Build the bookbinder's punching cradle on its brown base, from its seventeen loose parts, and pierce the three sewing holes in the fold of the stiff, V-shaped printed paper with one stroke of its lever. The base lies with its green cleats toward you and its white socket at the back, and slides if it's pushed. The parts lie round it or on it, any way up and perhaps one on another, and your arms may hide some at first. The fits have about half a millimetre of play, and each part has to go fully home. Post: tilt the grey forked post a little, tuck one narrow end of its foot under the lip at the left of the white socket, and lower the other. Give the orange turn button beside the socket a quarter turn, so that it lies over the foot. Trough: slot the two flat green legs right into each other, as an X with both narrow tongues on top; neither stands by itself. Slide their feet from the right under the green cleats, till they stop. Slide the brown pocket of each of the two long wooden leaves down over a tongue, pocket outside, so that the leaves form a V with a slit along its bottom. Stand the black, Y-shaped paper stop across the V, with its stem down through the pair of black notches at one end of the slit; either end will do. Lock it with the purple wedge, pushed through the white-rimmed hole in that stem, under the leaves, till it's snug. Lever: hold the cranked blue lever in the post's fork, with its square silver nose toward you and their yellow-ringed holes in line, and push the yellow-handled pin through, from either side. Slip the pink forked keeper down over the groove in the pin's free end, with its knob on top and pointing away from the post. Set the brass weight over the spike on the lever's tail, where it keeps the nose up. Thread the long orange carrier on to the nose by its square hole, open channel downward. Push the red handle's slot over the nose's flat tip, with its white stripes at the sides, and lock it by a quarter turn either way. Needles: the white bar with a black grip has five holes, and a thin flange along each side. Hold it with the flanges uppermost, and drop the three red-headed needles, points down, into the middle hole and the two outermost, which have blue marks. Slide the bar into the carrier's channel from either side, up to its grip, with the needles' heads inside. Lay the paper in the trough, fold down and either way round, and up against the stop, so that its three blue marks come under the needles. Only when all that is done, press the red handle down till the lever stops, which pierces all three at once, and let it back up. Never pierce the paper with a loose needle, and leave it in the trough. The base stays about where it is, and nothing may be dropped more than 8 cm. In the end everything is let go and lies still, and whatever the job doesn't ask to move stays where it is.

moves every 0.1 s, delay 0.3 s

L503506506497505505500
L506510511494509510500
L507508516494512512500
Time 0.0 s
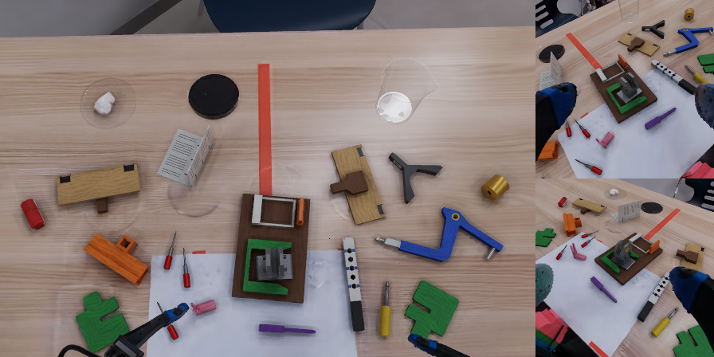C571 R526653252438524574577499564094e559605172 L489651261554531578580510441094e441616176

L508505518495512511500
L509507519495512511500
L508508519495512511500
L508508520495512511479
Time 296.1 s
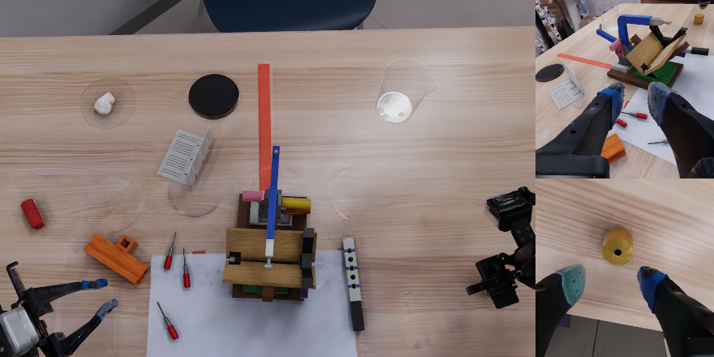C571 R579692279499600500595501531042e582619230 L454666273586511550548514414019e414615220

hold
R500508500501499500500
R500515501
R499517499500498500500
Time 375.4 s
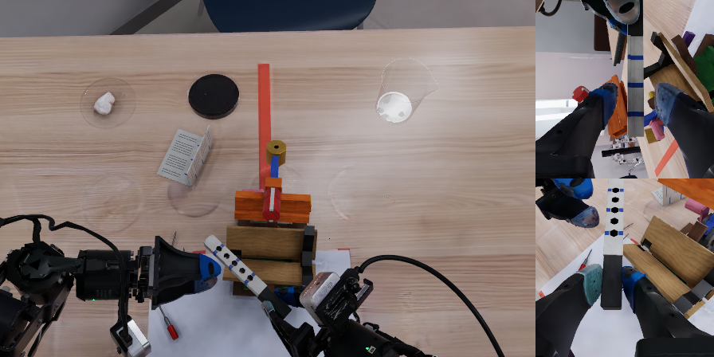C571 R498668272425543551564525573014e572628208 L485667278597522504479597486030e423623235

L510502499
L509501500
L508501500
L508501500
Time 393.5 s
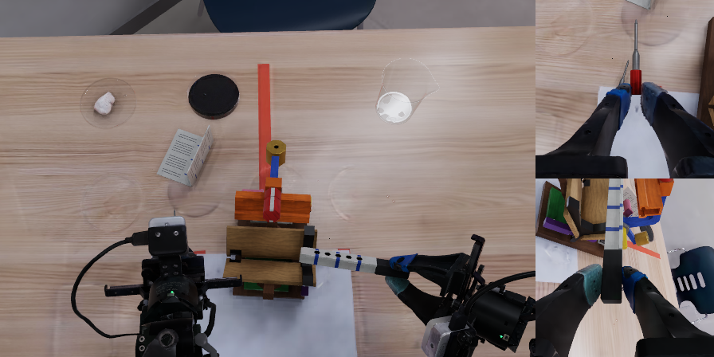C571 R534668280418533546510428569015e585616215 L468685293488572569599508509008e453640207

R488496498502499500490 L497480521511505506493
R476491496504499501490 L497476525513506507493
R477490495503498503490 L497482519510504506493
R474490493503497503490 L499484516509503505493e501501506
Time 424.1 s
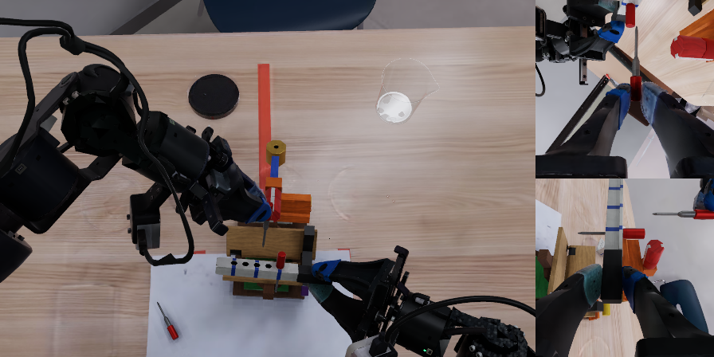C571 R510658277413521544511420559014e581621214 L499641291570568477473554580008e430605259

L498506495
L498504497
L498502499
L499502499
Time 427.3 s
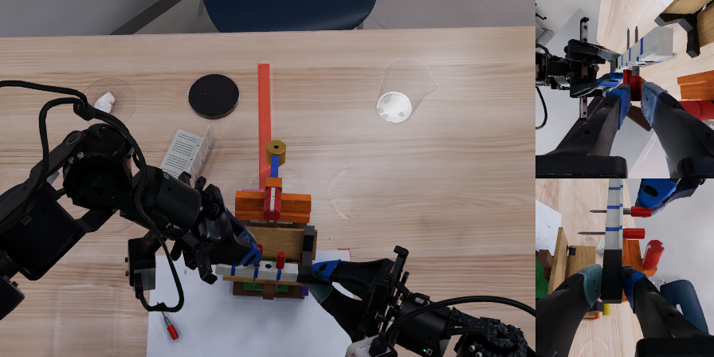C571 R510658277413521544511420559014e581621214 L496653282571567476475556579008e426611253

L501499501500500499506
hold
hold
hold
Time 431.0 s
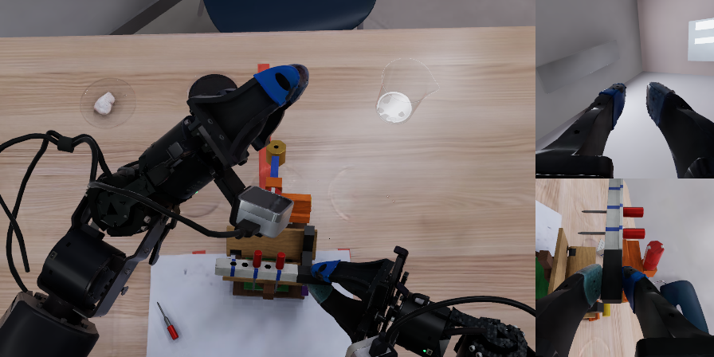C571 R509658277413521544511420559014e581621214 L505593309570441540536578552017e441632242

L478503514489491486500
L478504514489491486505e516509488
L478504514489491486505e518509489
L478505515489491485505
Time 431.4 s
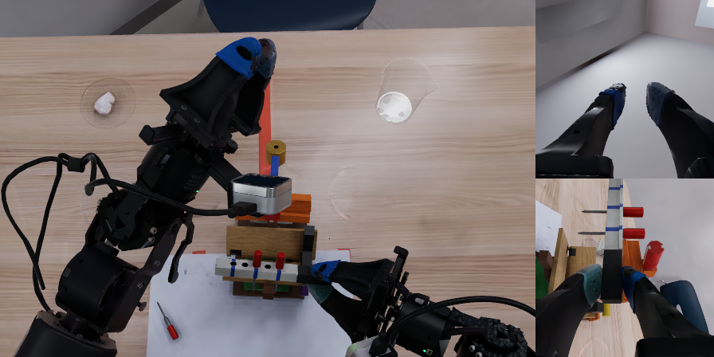C571 R509658277413521544511420559014e581621214 L498593314554436555545577546017e445635238

L479506514489492486500
L479508513488492486500
L478509511488491486500
L479512508489491486500
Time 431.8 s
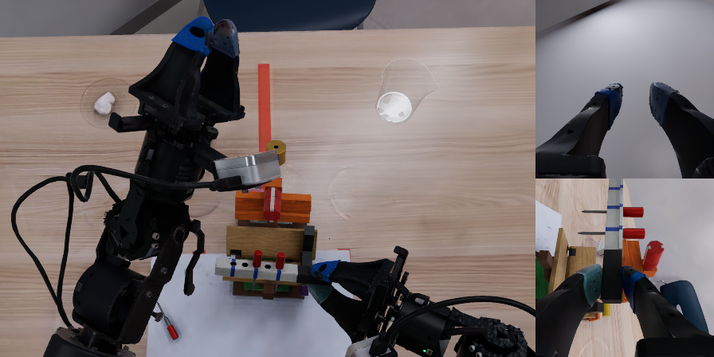C571 R509658277413521544511420559014e581621214 L488595321530437572555573541023e451638234

L479515506489492486500
L479521504488492487500e502502491
L479524503487492487500e500502491
L481526501487492488500
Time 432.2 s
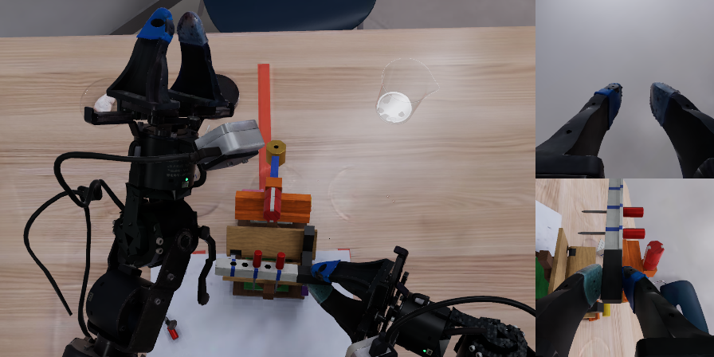C571 R509658277413521544511420559014e581621214 L479599325508446583564567537023e455639232

L481528500488492488500
L480529500487492488500
L479529500487492488500e499501494
L488516499492495492500e494500499
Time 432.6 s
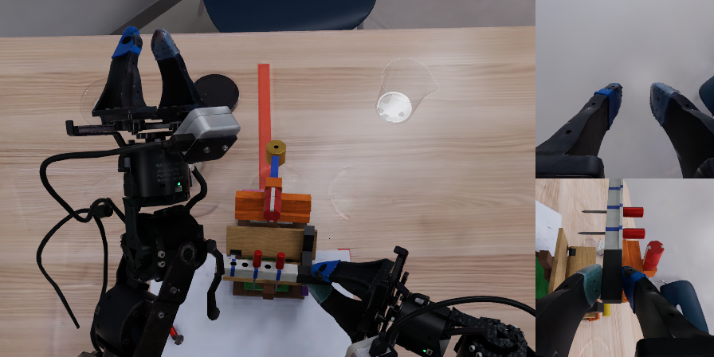C571 R509658277413521544511420559014e581621214 L471608326491459591570562534023e456640229

L492513499494497495500
L491514500493497494500
L489516501492496494500
L493509500496497496500
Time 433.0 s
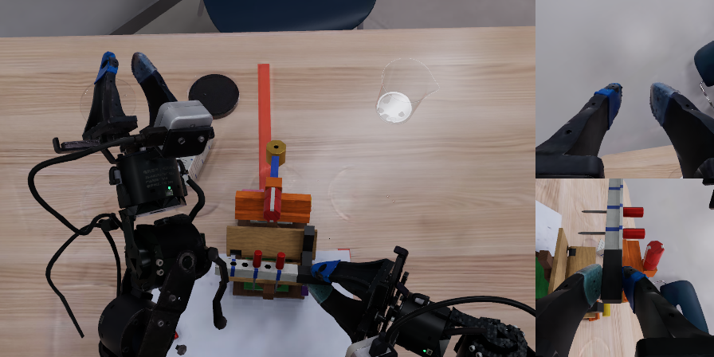C571 R509658277413521544511420559014e581621214 L464618326477477594577555533023e457640227

L495508499497498496500
L495510498496498496500e494499501
L495509498495497496500e492499501
L497506499497498499500
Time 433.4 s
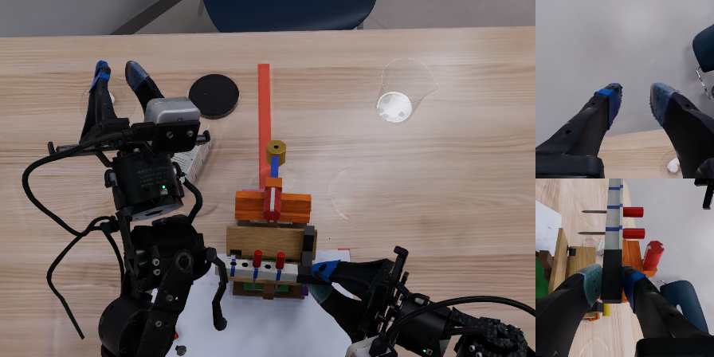C571 R509658277413521544511420559014e581621214 L461622327472485595579552532023e457640227

L497504499498499498500
L497504499498499498500
L496505499497498498500
L497504499498499498500
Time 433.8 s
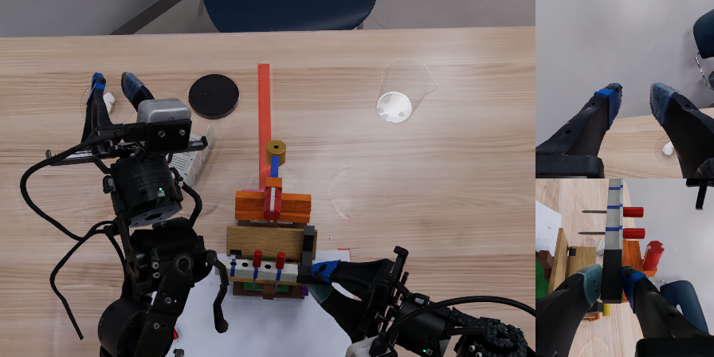C571 R509658277413521544511420559014e581621214 L459627326467493594581550532023e456640227

L498501499
hold
hold
hold
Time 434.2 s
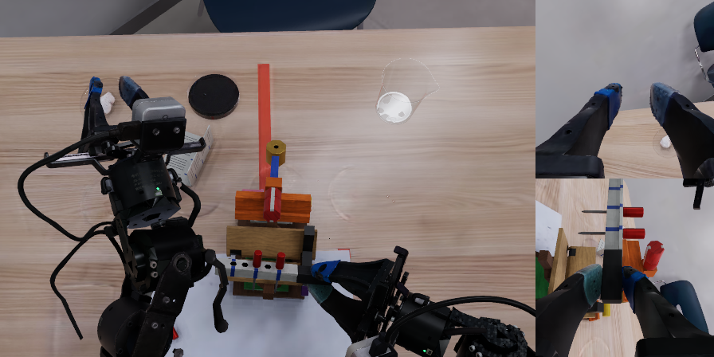C571 R509658277413521544511420559014e581621214 L457628326466496594581549532023e456640226

L496512495494497495500
L491526491489494490500
L492533485486493488500
L495534482486493489500
L499521488491496493500e498500495
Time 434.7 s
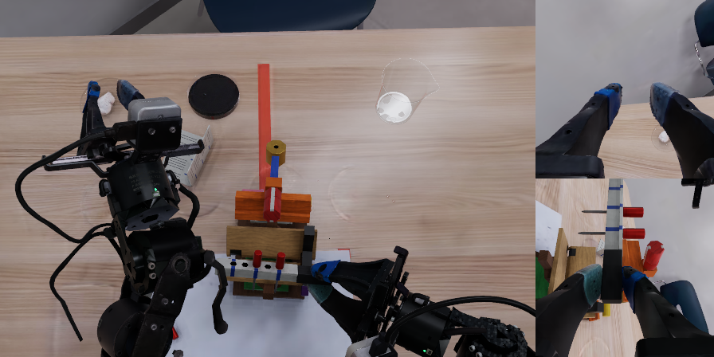C571 R509658277413521544511420559014e581621214 L456631325463502593583547532023e457641226

L498522487491496492500e496500495
L497526485489495491500
L497520488492496494500
L498522487492496493500
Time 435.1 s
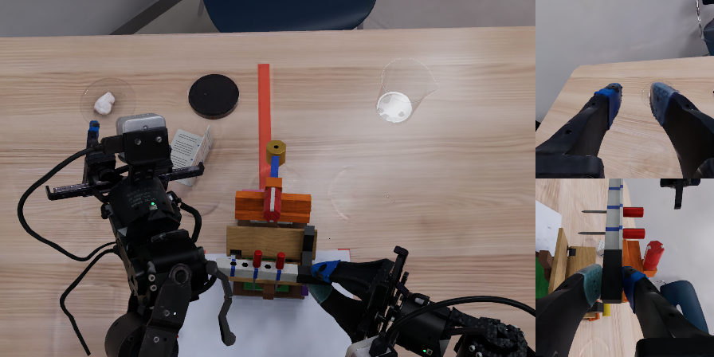C571 R509658277413521544511420559014e581621214 L454643319457525587586539532023e459641222

L496527483489494490500
L497521487491495492500
L498521487491496493500e497500498
L498528484489495491500e496500498
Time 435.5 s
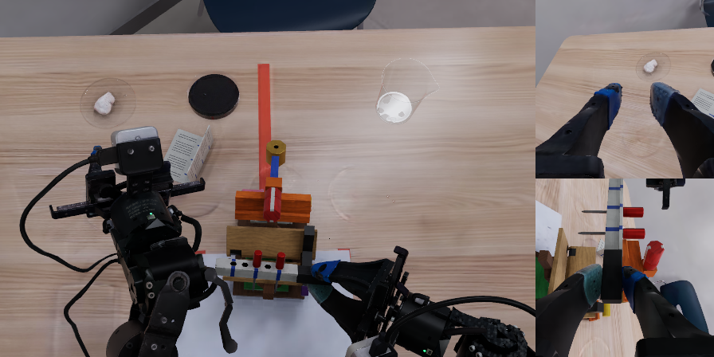C571 R509658277413521544511420559014e581621214 L452653313455542579589533532023e459641221

L496521487491496494500
L498520485491496493500
L498525481488494491500
L501529474486493489500
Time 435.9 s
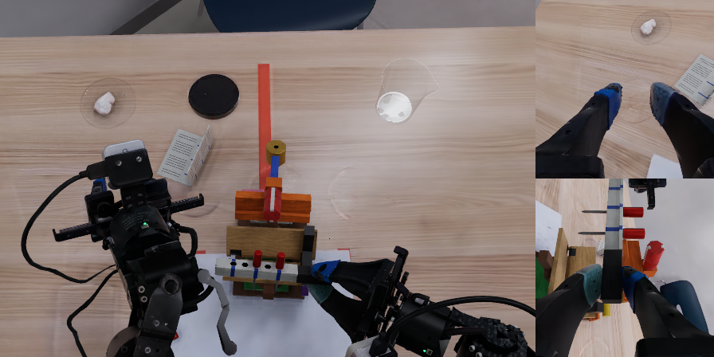C571 R509658277413521544511420559014e581621214 L452661309457555571590528534023e460641219

L506526472486494488500
L510524469485494488500
L512520468486494488500e501500492
L509512480492497492500e498500494
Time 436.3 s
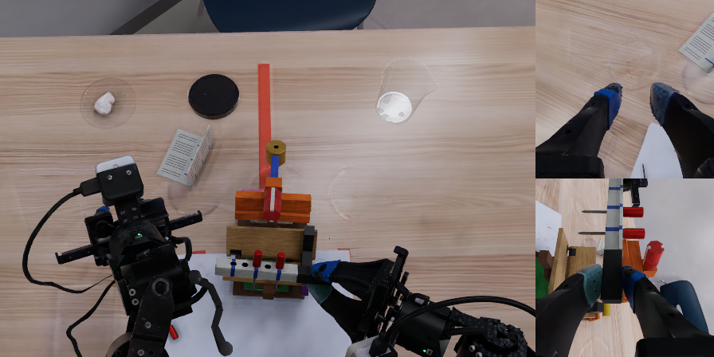C571 R509658277413521544511420559014e581621214 L452672299461574555591520537023e461641217

L507511480492497493500
L510515473489496491500
L508512479491497493500
L509512478491496492500
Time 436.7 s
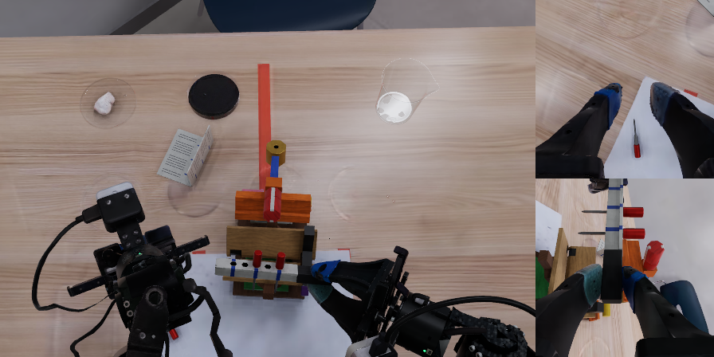C571 R509658277413521544511420559014e581621214 L456678290468585542591514540023e462641215

L511515473489495490500
L508512479491496492500
L508511480491496493500
L508512479491496493500
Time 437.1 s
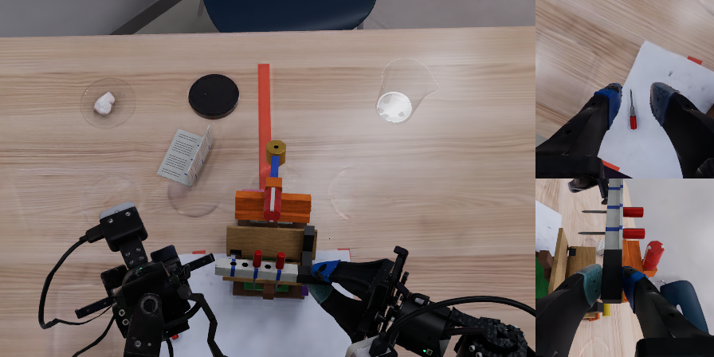C571 R509658277413521544511420559014e581621214 L460684280479594527590508543023e463641212

L509513478491497492500
L505509484493498495500
L504508487494498497500
L505507489495498497500
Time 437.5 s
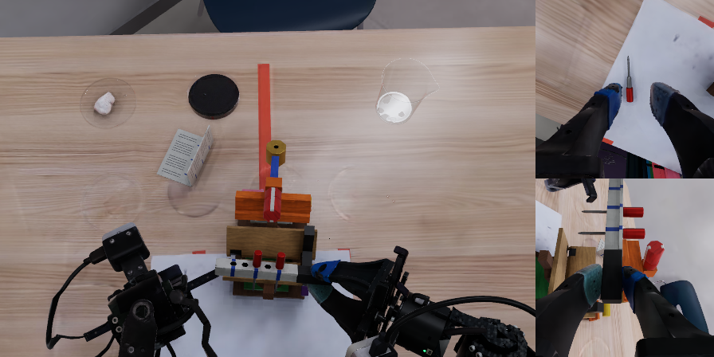C571 R509658277413521544511420559014e581621214 L463688273488598516588503547023e464641210

L505507488495498496500
L504506490496498496500
L503505491496499497500
L503505491496499498500
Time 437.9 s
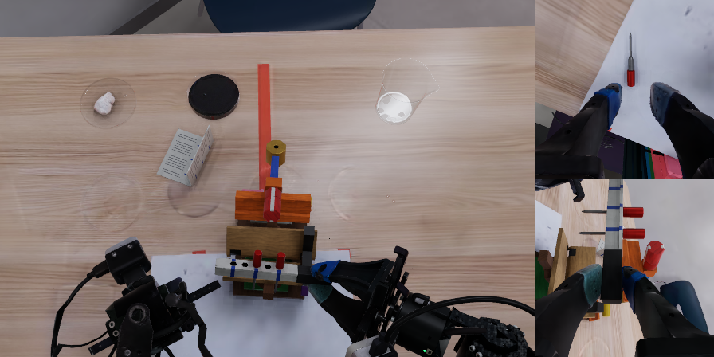C571 R509658277413521544511420559014e581621214 L465690269492599509587502548023e465640209

L503505492497499498500
L504505492497499497500e495500498
L503503494497499498500e494500499
L498502496
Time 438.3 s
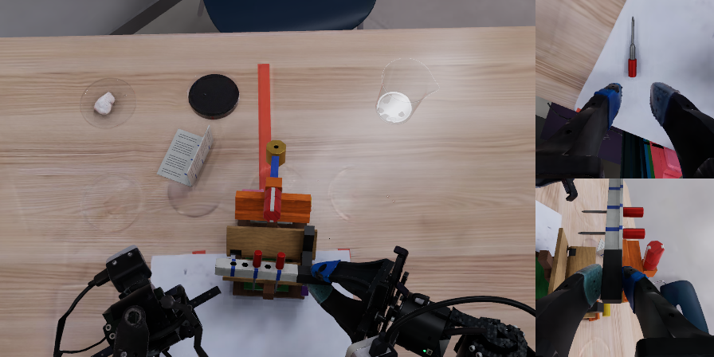C571 R509658277413521544511420559014e581621214 L466692266495600505587501550023e465640208

hold
hold
hold
L499509500
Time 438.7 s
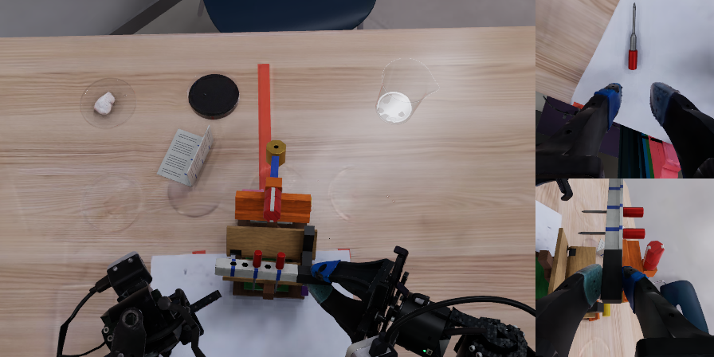C571 R509658277413521544511420559014e581621214 L467693264498600503586500551023e464640208

L499515501501500500500
L499516501
L499510500
L500508501500499500500
L500508502
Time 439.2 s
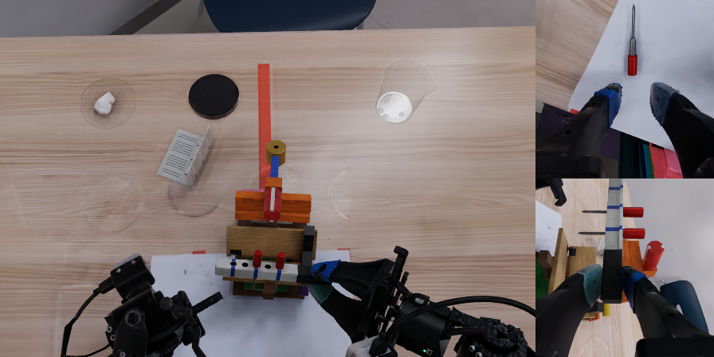C571 R509658277413521544511420559014e581621214 L466697265498600503586500551023e464640208

L501509502e495501502
L501507503501500499500e494501502
L498504503
L498504502
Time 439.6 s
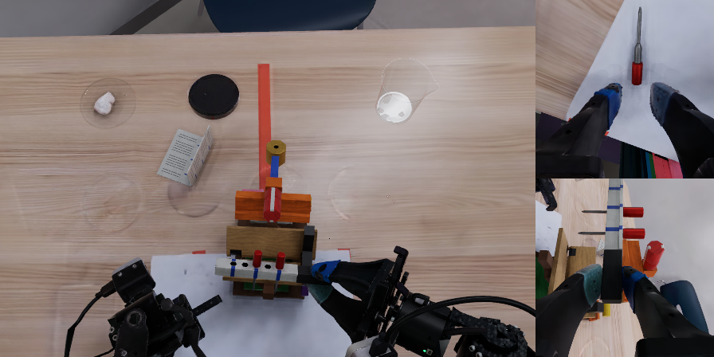C571 R509658277413521544511420559014e581621214 L467701264499600502585500552023e464640208

L499506502
L500505502
L500502501
hold
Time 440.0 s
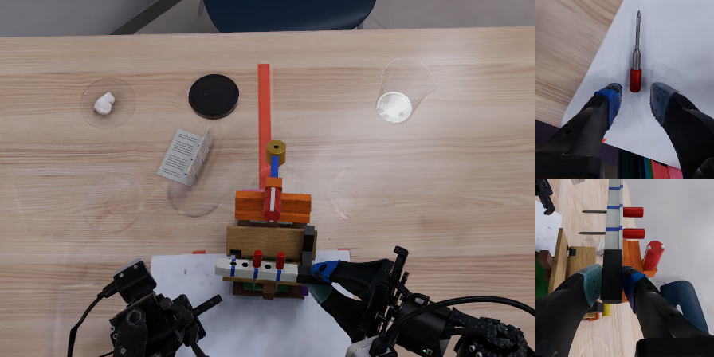C571 R509658277413521544511420559014e581621214 L466703264498600503586500551023e463640209

L500500501501500500476
L501500502501500500476
L501500501500500500489
L500500501500500500493
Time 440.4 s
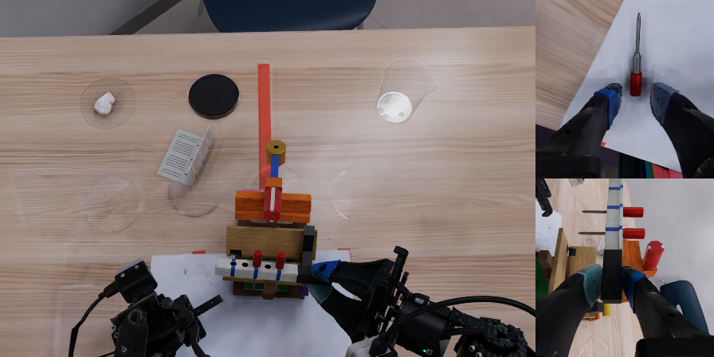C571 R509658277413521544511420559014e581621214 L466703265498600504586500551011e463640209

L500500500500500500493
L501500500500500500493
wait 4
L500488499
L500477497
L485477507501505501493
L471485512501509501493
